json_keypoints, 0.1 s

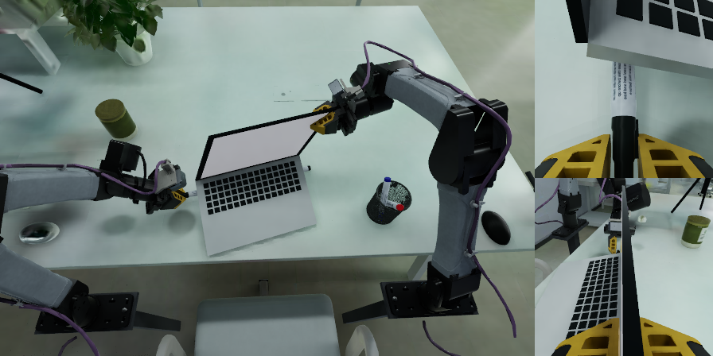R 384 -141 204, -24 95 -18, 97 25 6, 5. L 281 213 33, 16 -69 -71, -97 -24 2, 12. Camera -71 -2 720, 50 -3 -86, -4 -100 1
{"right": {"points": [412.1, -255.1, 225.4, 371.4, -143.7, 203.1, 395.9, -137.3, 204.6]}, "left": {"points": [262.2, 295.5, 118.4, 265.4, 209.5, 33.3, 296.5, 217.0, 32.8]}}

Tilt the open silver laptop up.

{"right": {"points": [412.0, -255.8, 218.4, 372.7, -144.7, 193.6, 392.1, -139.6, 193.7]}, "left": {"points": [266.5, 283.6, 98.3, 276.8, 194.7, 17.7, 296.1, 200.0, 16.9]}}
